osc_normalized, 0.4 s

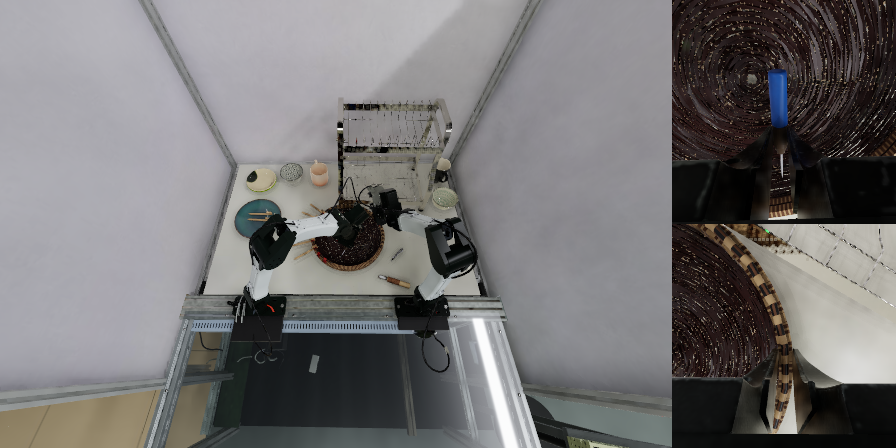R 378 -163 56, 63 26 -73, 44 -90 6, 14. L 254 -34 41, 28 -22 -93, -50 -86 5, 13. Camera -190 -4 979, 50 2 -87, 1 -100 -2

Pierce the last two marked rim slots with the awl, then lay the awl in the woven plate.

[0.000, 0.000, 0.000, -0.008, 0.000, 0.000, 1.00, 0.003, 0.000, -0.053, -0.001, -0.002, -0.006, 1.00]
